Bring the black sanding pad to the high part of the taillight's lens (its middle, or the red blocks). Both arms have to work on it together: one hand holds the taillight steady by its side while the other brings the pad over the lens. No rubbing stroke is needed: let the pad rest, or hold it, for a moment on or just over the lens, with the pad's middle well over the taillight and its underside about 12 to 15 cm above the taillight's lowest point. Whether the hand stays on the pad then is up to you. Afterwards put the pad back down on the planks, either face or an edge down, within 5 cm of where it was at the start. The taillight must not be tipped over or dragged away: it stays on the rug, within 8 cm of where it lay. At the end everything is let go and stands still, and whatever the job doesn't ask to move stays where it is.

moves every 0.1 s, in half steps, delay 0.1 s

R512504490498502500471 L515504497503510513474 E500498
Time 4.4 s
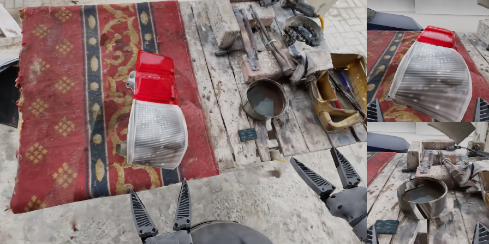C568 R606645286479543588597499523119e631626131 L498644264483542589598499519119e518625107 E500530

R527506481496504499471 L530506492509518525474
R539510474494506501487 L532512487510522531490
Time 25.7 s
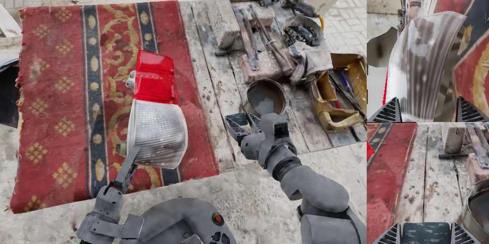C568 R559656315483565574598500522061e568617174 L482661287533522592493598480074e462600137 E500530

R558550487500506500500
R552550488
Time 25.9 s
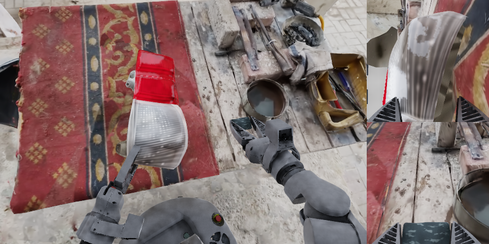C568 R565661314484565575598500520061e569619171 L482661287533522592493598480074e462600137 E500530

R543544489
R536538493
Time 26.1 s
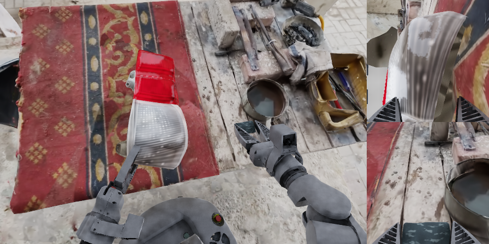C568 R568665312485565575598501520061e571620169 L482661287533522592493598480074e462600137 E500530

R531530494
R523522497e528518495
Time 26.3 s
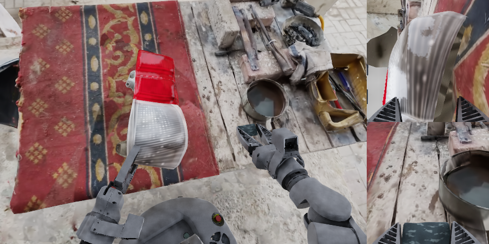C568 R571669312485565575598501520061e573622168 L482661287533522592493598480074e462600137 E500530

R513518501e526516499
R515520502
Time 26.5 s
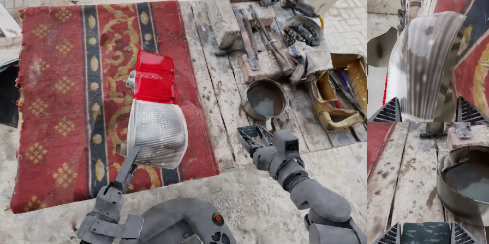C568 R572670311484564575598501520061e575623168 L482661287533522592493598480074e462600137 E500530

R509520500
R509518500
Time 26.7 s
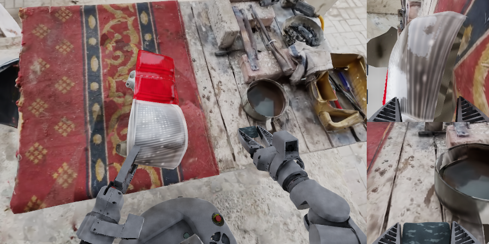C568 R572672311485564575598500520061e576624167 L482661287533522592493598480074e462600137 E500530

R507518499
R504518500e516510500
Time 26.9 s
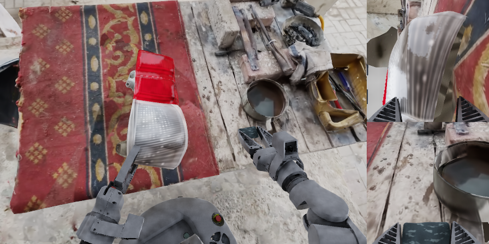C568 R573673311485564575598500520061e576624167 L482661287533522592493598480074e462600137 E500530

R504518500e521510500
R509514500
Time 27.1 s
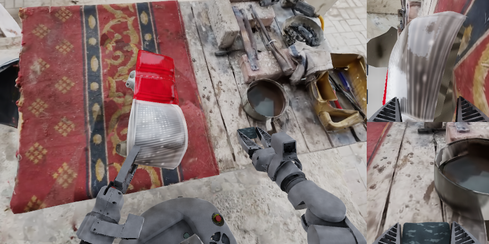C568 R573674311484564575598501520061e577625167 L482661287533522592493598480074e462600137 E500530

R506508501
hold
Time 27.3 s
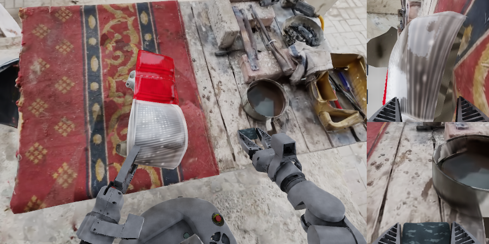C568 R573675311485565575598501519061e578625167 L482661287533522592493598480074e462600137 E500530

hold
hold
R502500501500500500527 L500500500500500500521
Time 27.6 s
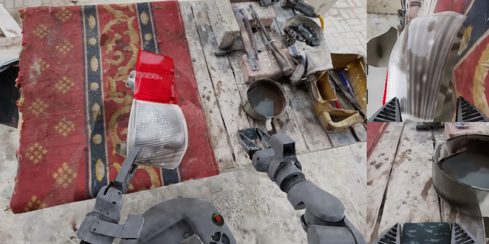C568 R573675311485565575598500520061e578625167 L482661287533522592493598480074e462600137 E500530

R502500501500500500527 L500500500500500500521
R502500501500500500517 L500502500500500500513
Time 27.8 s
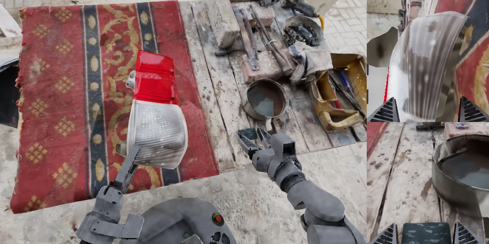C568 R573675311485565575598500520085e578625167 L482661288533521592493598480091e462600137 E500530

L498504499
L499506497
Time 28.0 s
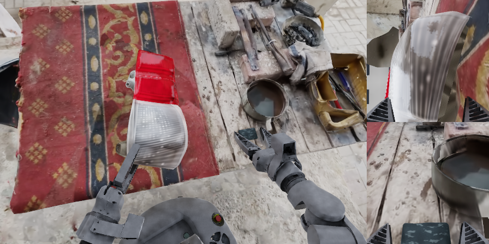C568 R574675311485565575598500520087e578625167 L482661288533521592493598480093e462600137 E500530

L501506498
L501506498
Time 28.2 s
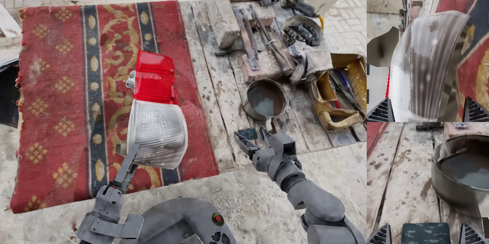C568 R573675311485565575598500520087e579626167 L481661288532521592493598480093e462600136 E500530

R503474486 L491500472
R506450469 L482492446
R509460475 L478500453
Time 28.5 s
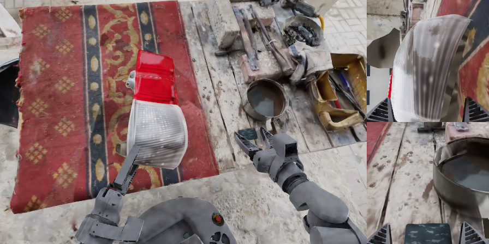C568 R573670309484564575598501520087e579626166 L481658283533520592493598481093e460602131 E500530

R513462473 L479500452
R511450467 L478488449
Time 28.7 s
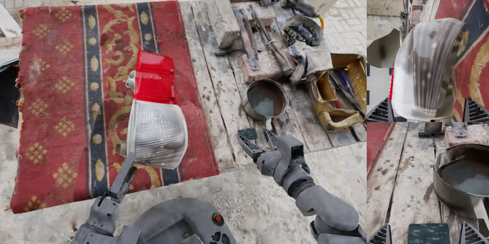C568 R573667307484564575598501520087e580627165 L480658279533520592493598481093e457603124 E500530

R513448468 L476490445
R514468478 L483500461
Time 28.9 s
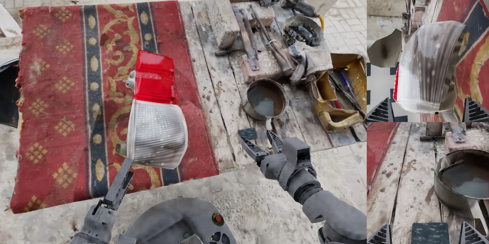C568 R574661303484564575598501520087e581627164 L478656274533520592493598481093e455604119 E500530

R514454471 L483472465
R515432458 L481440464
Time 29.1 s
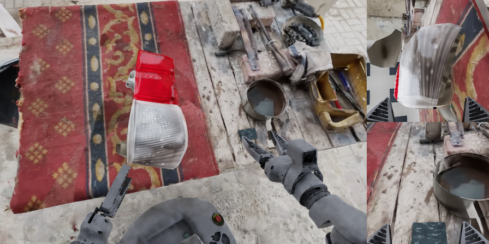C568 R577658301486565575598499520087e579627164 L477653271533521592493598480093e453603114 E500530

R494444469 L487460474
R487468486e472486496 L495496488
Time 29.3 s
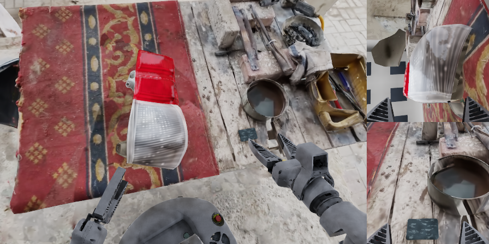C568 R577653298485565575598499520087e576625163 L475647268533521592493598481093e452603110 E500530

R492488498 L497506498
R500494500 L496504500
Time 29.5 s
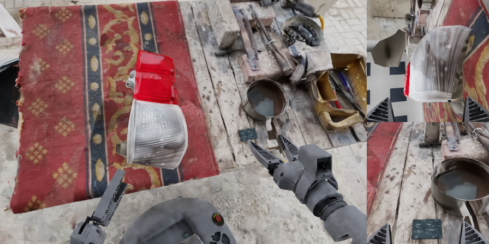C568 R576652297484565575598500520087e575624162 L475648268533521592493598480093e452603109 E500530

R502494501 L496504500
R502494501 L496502500
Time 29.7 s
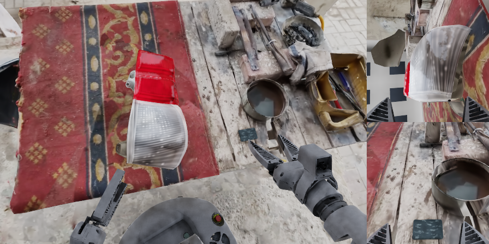C568 R576652297485565575598500520087e574624163 L475648268533521592493598480093e451603109 E500530

R500496500
hold
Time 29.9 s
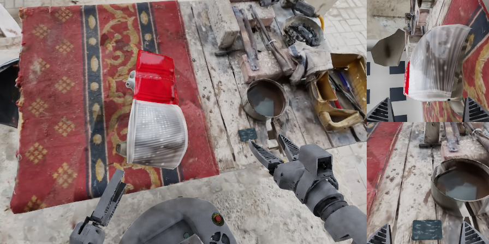C568 R576652297485565575598500520087e574624163 L475648268533521592493598480093e451603109 E500530

hold
hold
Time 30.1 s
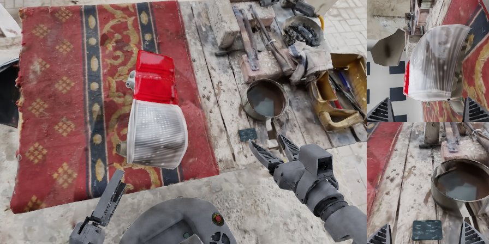C568 R576651297485565575598500520087e574624163 L475648268533521592493598480093e451603109 E500530

hold
hold
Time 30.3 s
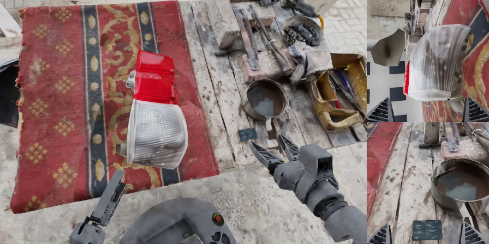C568 R576651297485565575598500520087e574624163 L475648268533521592493598480093e451603109 E500530

hold
hold
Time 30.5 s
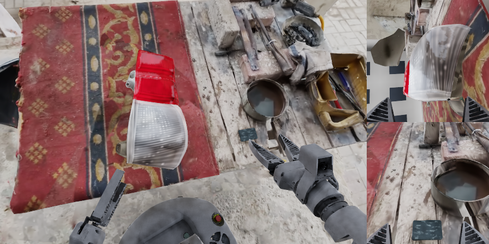C568 R576651297485565575598500520087e574624163 L475648268533521592493598480093e451603109 E500530

hold
hold
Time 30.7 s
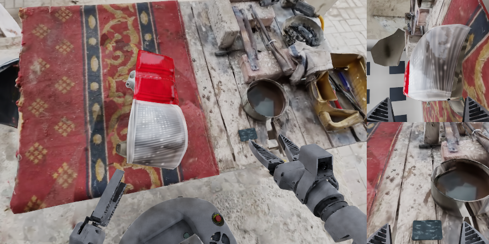C568 R576651297485565575598500520087e574624163 L475648268533521592493598480093e451603109 E500530

hold
hold
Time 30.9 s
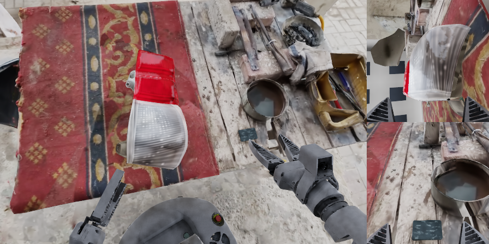C568 R576651297485565575598500520087e574624163 L475648268533521592493598480093e451603109 E500530

hold
hold
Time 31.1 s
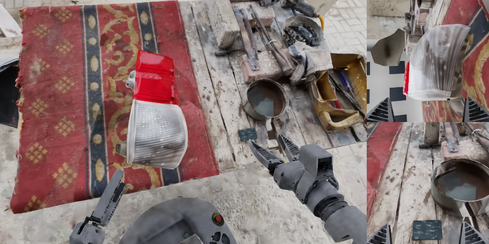C568 R576651297485565575598500520087e574624163 L475648268533521592493598480093e451603109 E500530

done
